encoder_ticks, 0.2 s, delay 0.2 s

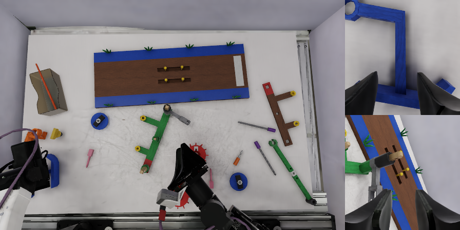R joints 53 71 34 24 14 -53, 289 -36 204, 77 61 -18, 46 -34 82, 27. L joints 17 85 50 -53 -40 -86, 203 454 59, -16 62 -76, 97 25 -1, 39. Camera 310 -6 841, 13 -1 -99, 0 -100 1
2647,2851,2440,2324,2211,1441,27,2245,3019,2619,1450,1591,1068,39

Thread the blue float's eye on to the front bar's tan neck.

2647,2851,2440,2324,2211,1441,28,2299,3045,2567,1602,1591,1161,40
